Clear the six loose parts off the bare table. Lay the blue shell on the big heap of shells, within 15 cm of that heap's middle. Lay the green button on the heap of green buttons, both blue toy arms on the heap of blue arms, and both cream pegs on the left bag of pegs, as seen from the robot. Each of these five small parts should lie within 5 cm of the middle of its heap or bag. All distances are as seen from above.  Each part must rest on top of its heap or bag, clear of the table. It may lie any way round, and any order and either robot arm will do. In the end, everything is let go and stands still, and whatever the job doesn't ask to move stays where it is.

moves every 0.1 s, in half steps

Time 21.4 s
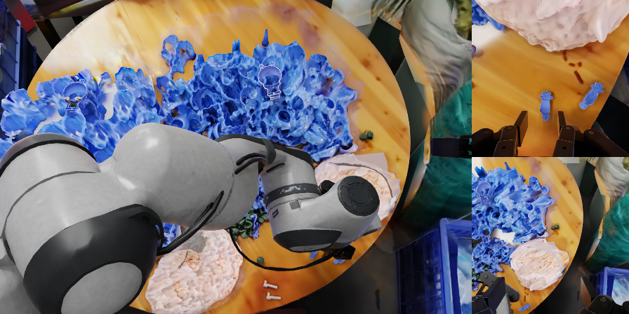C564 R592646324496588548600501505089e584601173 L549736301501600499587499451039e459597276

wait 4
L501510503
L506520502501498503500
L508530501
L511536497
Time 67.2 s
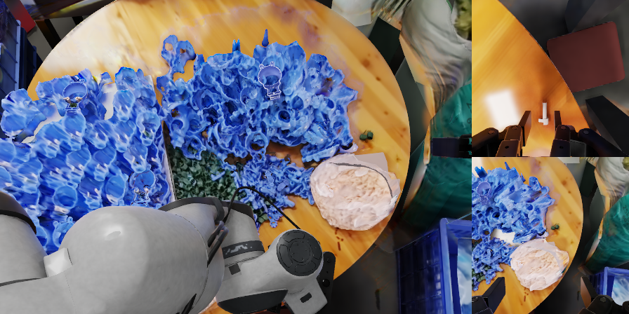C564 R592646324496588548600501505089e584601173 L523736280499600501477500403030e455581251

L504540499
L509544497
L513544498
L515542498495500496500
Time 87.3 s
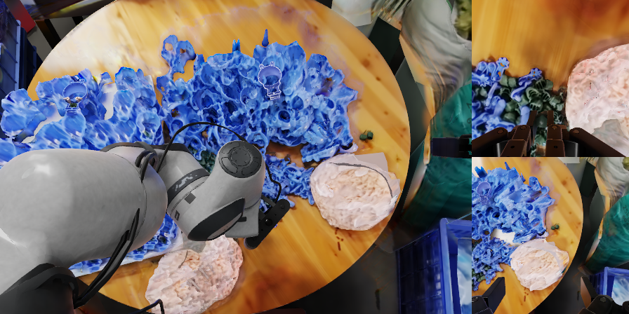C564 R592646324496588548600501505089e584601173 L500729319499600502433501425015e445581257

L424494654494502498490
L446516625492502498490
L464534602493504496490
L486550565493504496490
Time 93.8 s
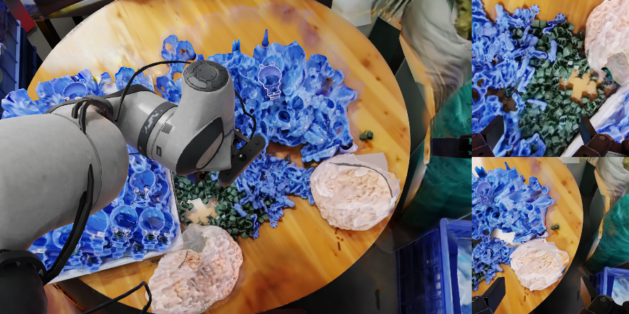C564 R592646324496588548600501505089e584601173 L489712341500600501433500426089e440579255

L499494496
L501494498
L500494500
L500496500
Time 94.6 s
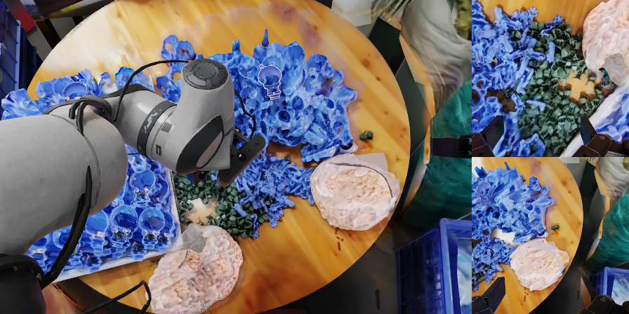C564 R592646324496588548600501505089e584601173 L489711341500600500433500426089e440579254

hold
hold
hold
hold
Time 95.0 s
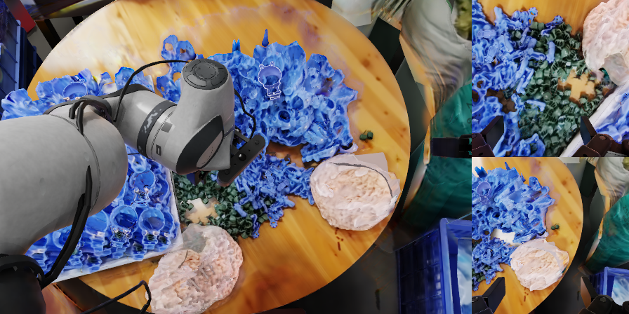C564 R592646324496588548600501505089e584601173 L489711341500600500433500426089e440579254

hold
hold
hold
hold
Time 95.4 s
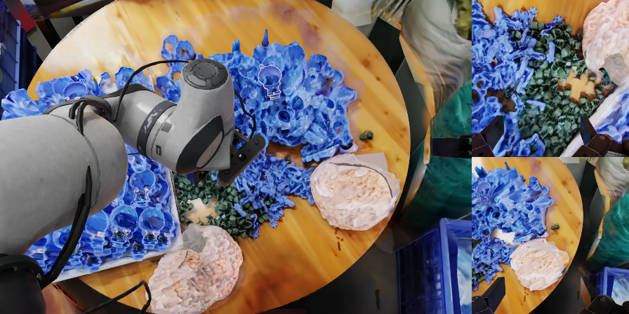C564 R592646324496588548600501505089e584601173 L489711341500600500433500426089e440579254

done
